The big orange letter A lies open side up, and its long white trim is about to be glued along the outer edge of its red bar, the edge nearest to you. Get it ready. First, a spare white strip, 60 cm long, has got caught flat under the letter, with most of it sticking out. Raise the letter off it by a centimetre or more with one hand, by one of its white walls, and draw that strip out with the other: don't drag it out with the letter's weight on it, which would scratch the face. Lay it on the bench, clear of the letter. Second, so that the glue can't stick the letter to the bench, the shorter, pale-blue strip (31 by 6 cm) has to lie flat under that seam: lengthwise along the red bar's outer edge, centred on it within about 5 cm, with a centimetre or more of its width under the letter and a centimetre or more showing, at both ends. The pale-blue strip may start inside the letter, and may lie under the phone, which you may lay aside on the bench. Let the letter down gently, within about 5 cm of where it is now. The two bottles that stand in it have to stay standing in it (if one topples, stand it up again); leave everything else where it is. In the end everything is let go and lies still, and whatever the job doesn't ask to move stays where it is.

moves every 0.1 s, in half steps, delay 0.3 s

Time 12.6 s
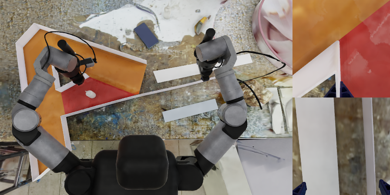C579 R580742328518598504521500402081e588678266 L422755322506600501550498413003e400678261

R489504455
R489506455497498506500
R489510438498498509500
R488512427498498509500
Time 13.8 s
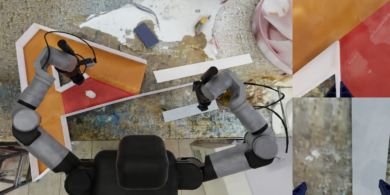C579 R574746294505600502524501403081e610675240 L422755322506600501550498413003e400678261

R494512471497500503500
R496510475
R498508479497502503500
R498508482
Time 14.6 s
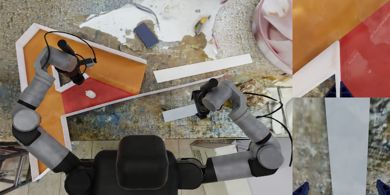C579 R573750283501600501524501403075e613675232 L422755322506600501550498413003e400678261

R498506490
R498504493
R500504494
R498502496
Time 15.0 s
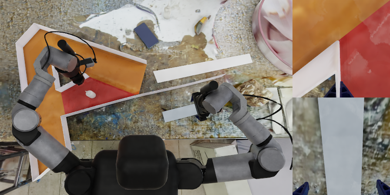C579 R572750281501600501525501403075e614675230 L422755322506600501550498413003e400678261

R498502496
R498502496
hold
hold
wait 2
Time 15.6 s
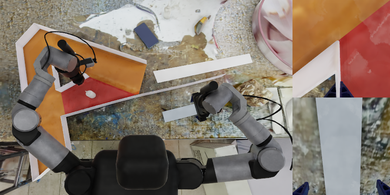C579 R572751281500600500524500403075e614675230 L422755322506600501550498413003e400678261

R501530501
R503558503
R503570497
R501562499
R501538499
R501524499
R500522500
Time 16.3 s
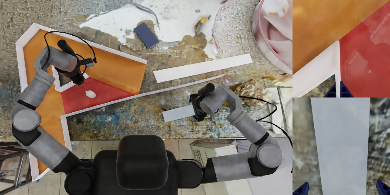C579 R572761281500600501524501403075e614676231 L422755322506600501550498413003e400678261

R500514500500500500469
R500504500500500500469
R500500500500500500482
R500500500500500500485
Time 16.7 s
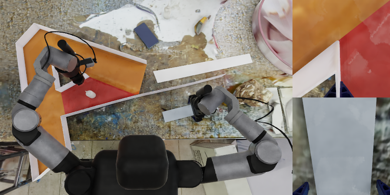C579 R572767281500600500524500403069e614678233 L422755322506600501550498413003e400678261

R500500500500500500485
R500500500500500500485
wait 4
R500492500
R500484500
R500460503
R502442504
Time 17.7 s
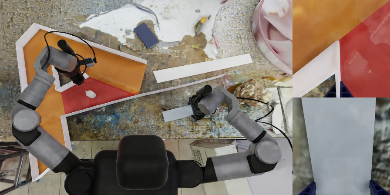C579 R572767281500600500524500403060e614678233 L422755322506600501550498413003e400678261

R500460508
R499486507
R500496503
R500496503
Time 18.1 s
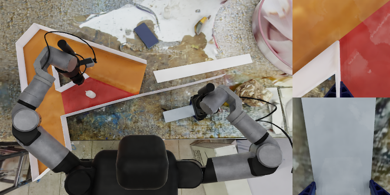C579 R573760281500600499524499403060e614676231 L422755322506600501550498413003e400678261

R500496503
R500496503
hold
hold
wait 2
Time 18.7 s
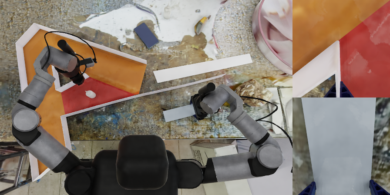C579 R573759281500600500524500403060e614676232 L422755322506600501550498413003e400678261

R470500497
R440500494
R426502489500494500490
R454500494
R456500495
R439500493
R427502491
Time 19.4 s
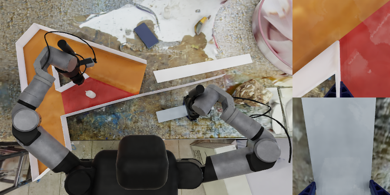C579 R562758280500600500524500403060e611676237 L422755322506600501550498413003e400678261

R455502496
R456500495
R439500493
R427500491500494500490e463514555
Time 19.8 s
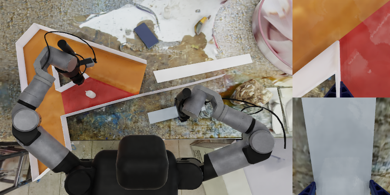C579 R551758279500600500524500403060e607676245 L422755322506600501550498413003e400678261

R454500494e478514536
R456502492
R440502491
R427500493
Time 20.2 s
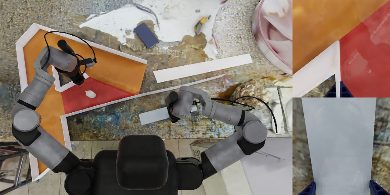C579 R539758277500600500526500403060e601677254 L422755322506600501550498413003e400678261

R455500496
R455500496
R439500496
R429500492501496501490
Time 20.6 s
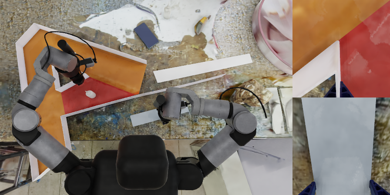C579 R527758276500600499526499403060e593678262 L422755322506600501550498413003e400678261

R456500495e463514526
R455500496e460516526
R439504493
R429502492
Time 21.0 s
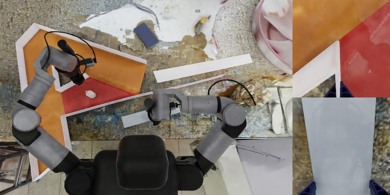C579 R516758274500600500527500404060e583678269 L422755322506600501550498413003e400678261

R456500498
R457500496
R440502494
R429502492500498500490
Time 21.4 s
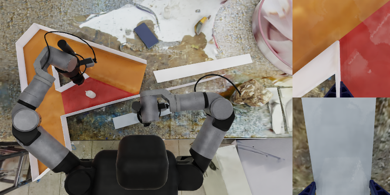C579 R504758273499600500527500404060e573680274 L422755322506600501550498413003e400678261

R456502498
R456502498
R440502494
R429500492e427516506
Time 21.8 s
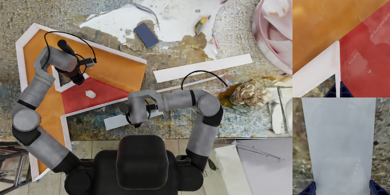C579 R493758271499600500528500404060e561680277 L422755322506600501550498413003e400678261

R457500496e453516504
R454502494500498500490
R439504493
R429502492
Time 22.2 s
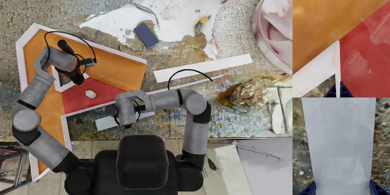C579 R481758270500600500528500404060e549681278 L422755322506600501550498413003e400678261

R436506496
R446508497e446520491
R456508498e456522492
R463506493
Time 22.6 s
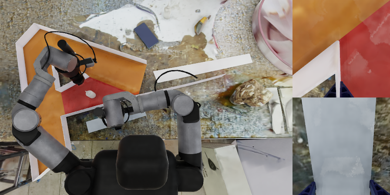C579 R469759268500600500529500404060e538683277 L422755322506600501550498413003e400678261

R480504498
R492512500
R494518500
R496522499
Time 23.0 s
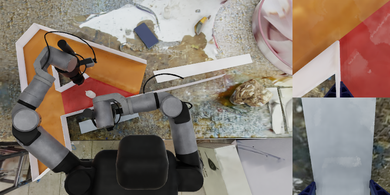C579 R460760268500600500529500404060e529686275 L422755322506600501550498413003e400678261

R497518500
R496518499
R496516499
R499516499
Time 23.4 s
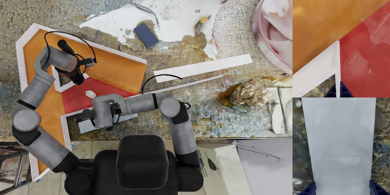C579 R459762268500600501529501404060e528687275 L422755322506600501550498413003e400678261

R497516500
R499512499
R499506499
R500504500
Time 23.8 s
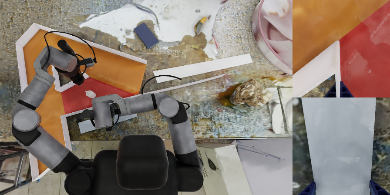C579 R458765268500600501529501404060e527688275 L422755322506600501550498413003e400678261

R500504500
R500504500
R500504500
hold
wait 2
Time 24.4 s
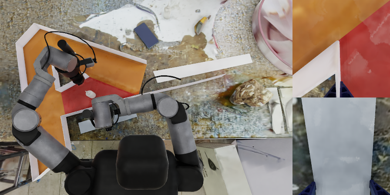C579 R458766268500600500529500404060e527689275 L422755322506600501550498413003e400678261

hold
R500500500500498500514
R500500500500498500513
R501500499500500500509
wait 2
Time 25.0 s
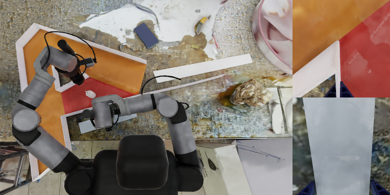C579 R458766268500600500530500404067e527689275 L422755322506600501550498413003e400678261

hold
R507476490
R512454478
R514460470
R518482468
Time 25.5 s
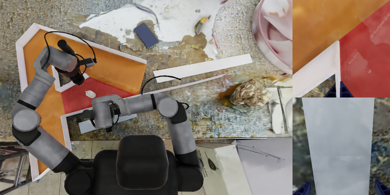C579 R459765267500600500529500404072e527689275 L422755322506600501550498413003e400678261

R520492472
R515494478
R511494483
R509494484
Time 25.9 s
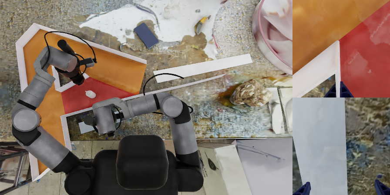C579 R462760262500600500529500404072e530685275 L422755322506600501550498413003e400678261

R506494487
R506494487
R505494488e503506503
R505496488e503508503
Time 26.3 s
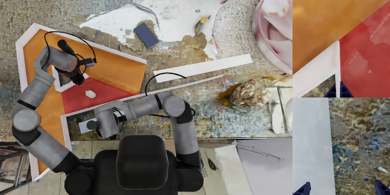C579 R464759258500600500529500404072e531684276 L422755322506600501550498413003e400678261

R505498488
R503498494500464500507
R500498500500428500507
R500500500499420499509
